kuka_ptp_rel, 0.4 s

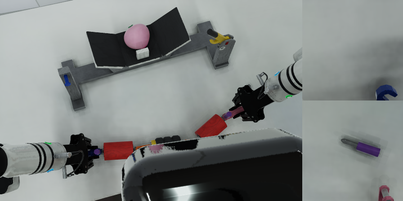R joints 22 75 -135 -84 -90 -49 -86, 274 -209 48, 7 42 -90, -97 -19 -17, 12. L joints 0 -107 102 96 -52 -74 -90, 259 152 46, 16 -46 -87, 97 -11 24, 16. Camera 16 71 922, 36 -9 -93, -24 -97 0

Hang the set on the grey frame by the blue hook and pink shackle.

R: PTP_REL {A1 -11.55, A2 -1.97, A3 2.22, A4 -14.68, A5 -17.72, A6 11.56, A7 2.46}
R: GRIP(0.0)
L: PTP_REL {A1 14.36, A2 -0.91, A3 4.84, A4 11.02, A5 4.97, A6 12.90, A7 11.49}
L: GRIP(0.0)
